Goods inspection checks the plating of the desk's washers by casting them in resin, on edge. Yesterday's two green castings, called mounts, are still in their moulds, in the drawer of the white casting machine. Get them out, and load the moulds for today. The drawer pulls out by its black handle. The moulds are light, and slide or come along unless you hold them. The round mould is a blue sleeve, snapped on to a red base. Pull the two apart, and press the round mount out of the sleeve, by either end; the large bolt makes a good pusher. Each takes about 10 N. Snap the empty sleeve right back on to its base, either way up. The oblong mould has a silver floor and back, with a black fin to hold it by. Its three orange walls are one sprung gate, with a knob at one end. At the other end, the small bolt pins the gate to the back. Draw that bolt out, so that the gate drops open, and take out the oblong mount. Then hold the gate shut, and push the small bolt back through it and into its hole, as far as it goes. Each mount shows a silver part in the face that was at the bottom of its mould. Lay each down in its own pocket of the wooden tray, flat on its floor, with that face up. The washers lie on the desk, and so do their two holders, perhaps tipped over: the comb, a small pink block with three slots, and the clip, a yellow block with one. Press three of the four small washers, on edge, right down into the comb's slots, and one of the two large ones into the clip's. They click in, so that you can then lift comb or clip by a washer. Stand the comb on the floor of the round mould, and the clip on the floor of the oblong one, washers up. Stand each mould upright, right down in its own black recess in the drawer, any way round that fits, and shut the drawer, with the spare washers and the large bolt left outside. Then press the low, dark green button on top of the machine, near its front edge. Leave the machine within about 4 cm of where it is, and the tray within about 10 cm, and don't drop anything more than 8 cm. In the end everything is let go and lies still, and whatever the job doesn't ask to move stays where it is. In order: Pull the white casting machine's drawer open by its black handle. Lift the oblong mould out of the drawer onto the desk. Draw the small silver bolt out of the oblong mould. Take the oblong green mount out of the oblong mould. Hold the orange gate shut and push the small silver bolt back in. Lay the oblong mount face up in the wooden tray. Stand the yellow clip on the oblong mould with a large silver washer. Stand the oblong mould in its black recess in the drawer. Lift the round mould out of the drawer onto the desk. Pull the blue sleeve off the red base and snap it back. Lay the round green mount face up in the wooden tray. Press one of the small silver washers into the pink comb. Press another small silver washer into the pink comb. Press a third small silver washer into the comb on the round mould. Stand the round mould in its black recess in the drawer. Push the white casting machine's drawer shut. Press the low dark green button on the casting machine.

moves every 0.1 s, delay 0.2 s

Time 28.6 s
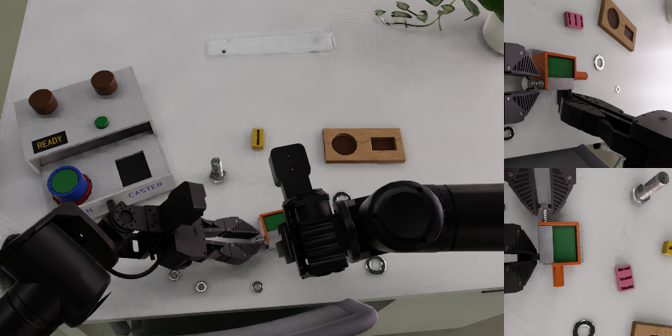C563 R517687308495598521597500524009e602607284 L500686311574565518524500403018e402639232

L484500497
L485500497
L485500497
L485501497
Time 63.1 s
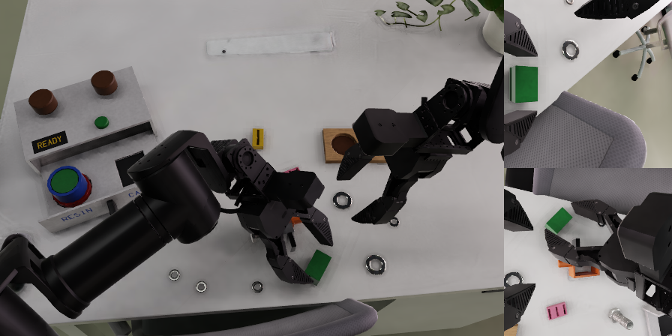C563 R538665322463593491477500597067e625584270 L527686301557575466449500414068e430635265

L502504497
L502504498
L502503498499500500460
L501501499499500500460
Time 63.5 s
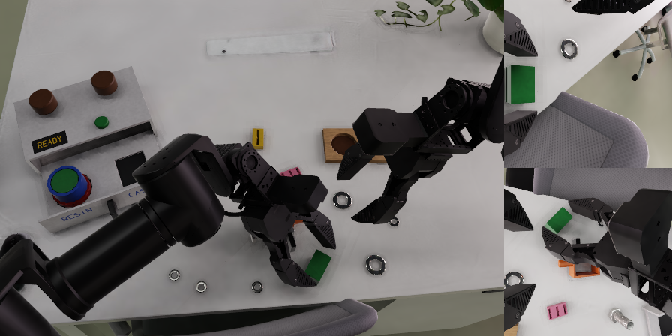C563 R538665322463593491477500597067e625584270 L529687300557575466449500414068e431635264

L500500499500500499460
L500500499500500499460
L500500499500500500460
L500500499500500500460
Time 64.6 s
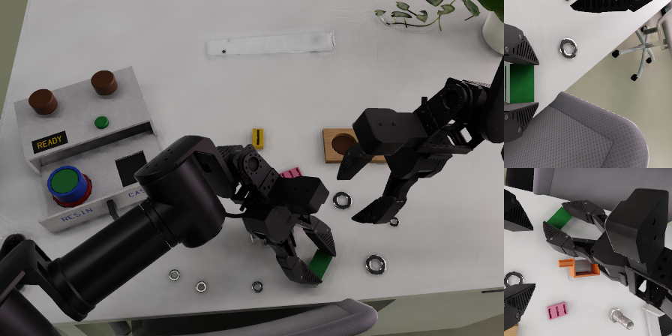C563 R538665322463593491477500597067e625584270 L529687299558574466449500414048e431634265

L496501502e491468518
L496502502e494467518
L496502503e497466517
L496502503e500466516
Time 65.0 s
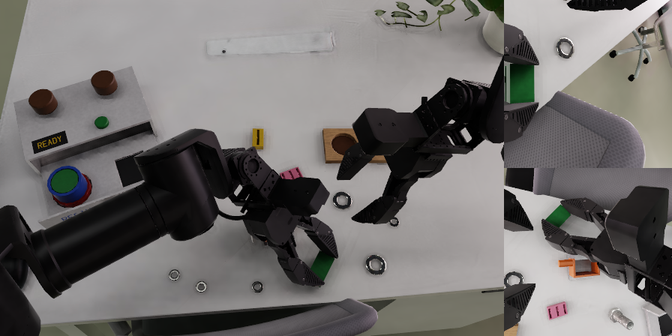C563 R538665322463593491477500597067e625584270 L530687299559573466449500414048e427624271

L496502503e502468514
L497501501
L497501501
hold
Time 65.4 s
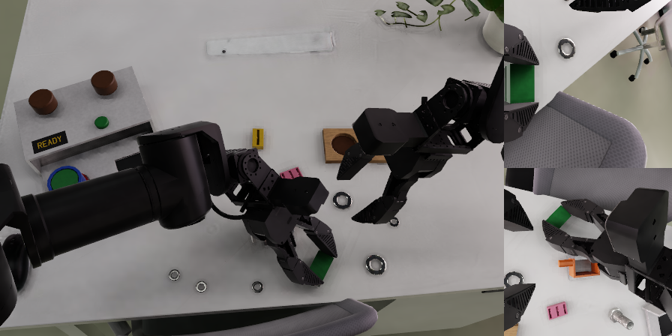C563 R538665322463593491477500597067e625584270 L529687299558574466449500414048e427612277

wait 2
L500494500
L500488500
L499477502499499499490
L499468503498497498490
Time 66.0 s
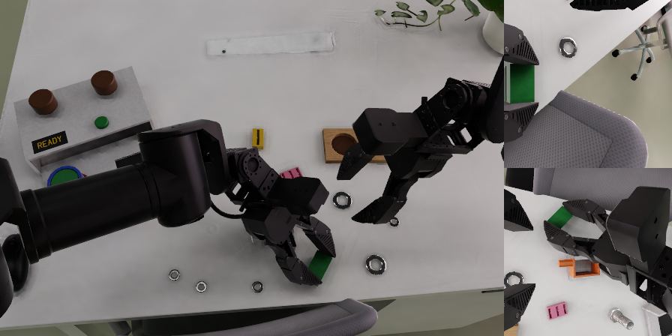C563 R538665322463593491477500597067e625584270 L529687299557574466449500414048e426610277

L496469509494493495490
L493472512490490492490
L490477514489488491490
L491477514489487490490
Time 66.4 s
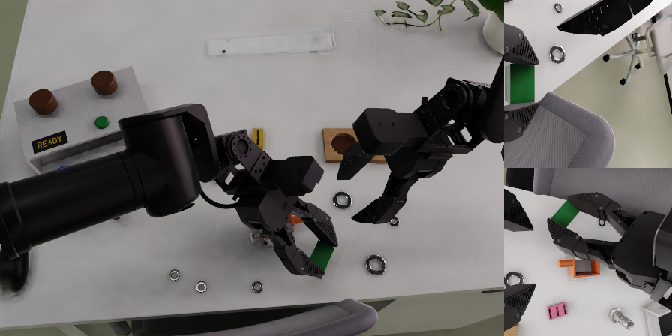C563 R538665322463593491477500597067e625584270 L528675301563569465455497411048e422607277

L492477514488487490490
L491478514488487491490
L490480515489488491490
L489481516489488491490
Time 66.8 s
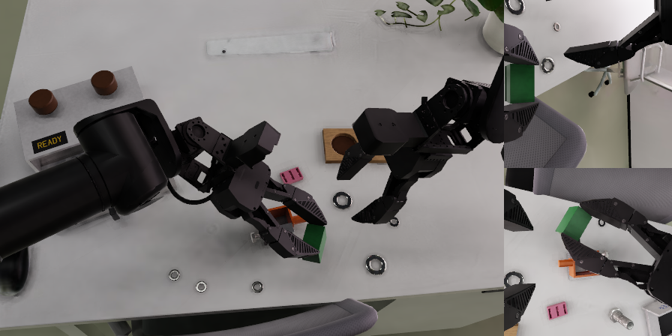C563 R538665322463593491477500597067e625584271 L524666306578553468470486406048e415610272

R495499503496504505500 L488484517489487490490
R490497507493509510500 L487487518489487491490
R489497510492511512500 L486490519488487491490
R489497509491511512500 L486491520488487491490
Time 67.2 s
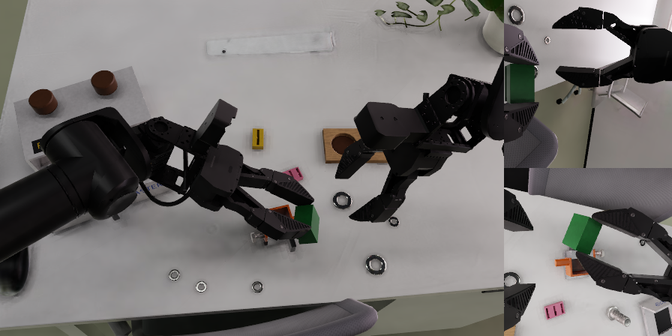C563 R537664323458590490481502598067e625585271 L520658312590537475485473405048e409612267

R489498509491512512500 L484495521489487491490
R488498509491511513500 L484496522489488491490
R488497509491511513500 L483498523488487491490
R489498510491511512500 L482498524488487490490
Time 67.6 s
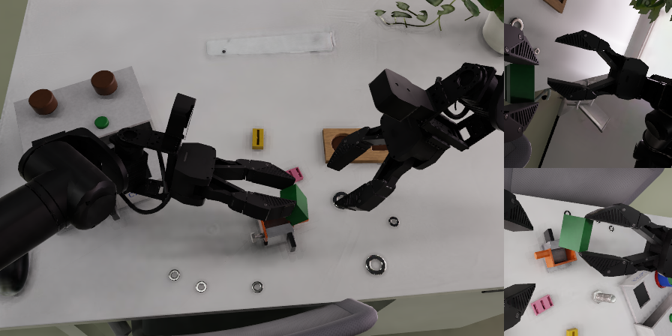C563 R532662326441580487495513599067e625588271 L514655320597520487497458409048e406616262

R489498509491511512500 L482500523489487491490
R489498509491511512500 L482500523489488491490
R489498509491511512500 L482499523489488491490
R488498509492511512500 L482499523489487491490
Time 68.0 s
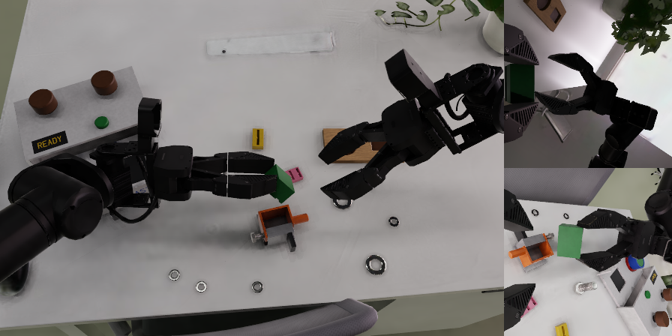C563 R527660330426566488507526596067e624592271 L507654329600506503506443418048e405620259

R489498509491511512500 L482499523488487491490
R489498508491511512500 L481499523488487491490
R489499509491511512500e499517496 L482499523489488491490
R489499508491511513500e499518495 L482499522489488491490
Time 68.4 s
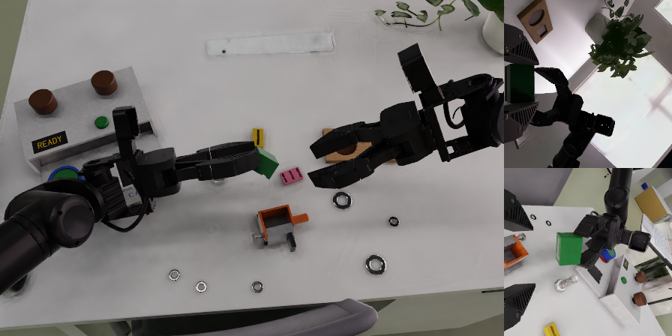C563 R521658334414551493517540590067e624596270 L500653338597494521511429430048e404624255

R489498509491512513500 L482498522488487491490
R489499508491511512500 L482497521489488491490
R489498508491511512500 L483494520489488490490
R489499508491511512500 L483492521489487490490
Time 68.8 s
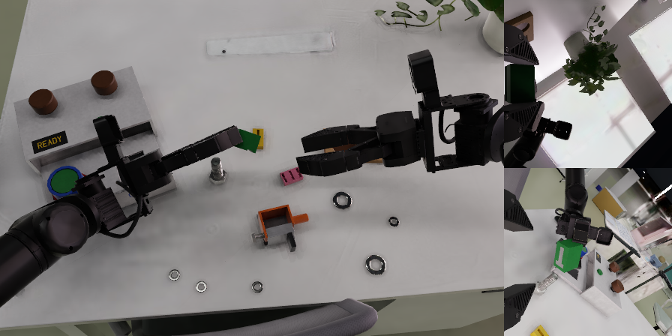C563 R517656338406534503522555581067e623602269 L492653348590487540512417446048e403626252

R489499508491511512500 L484491520489488491490
R488499508491510512500 L485489520489488491490
R488499507491510513500 L484488520489488491490
R488499508490511513500 L484488518489488490490
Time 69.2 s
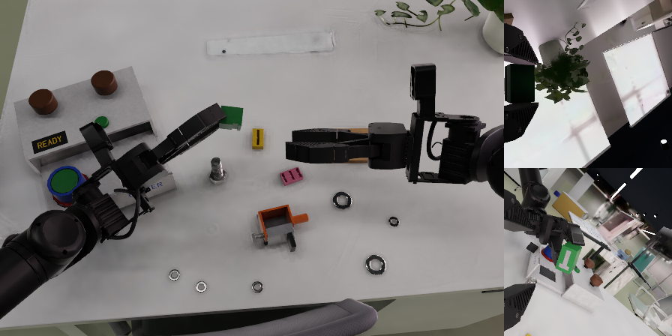C563 R512654343403518515523568569067e623607267 L485650357579483559508407463048e401628248

R489500507490511512500 L491491510495493494490
R488498506491510512500 L498496502
R488498506491510512500 L499498501
R487498507491511513500 L499498501
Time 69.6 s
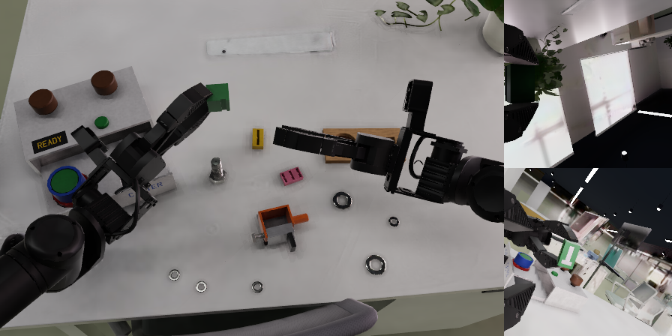C563 R507653347404503529520581556067e621613266 L481647362569483570503403475048e400629246

R487498507491511513500e490524492 L500498500
R487499506490510512500 L500498500
R493500503494506508500 L500498501
R493499502495505507500 L500497501
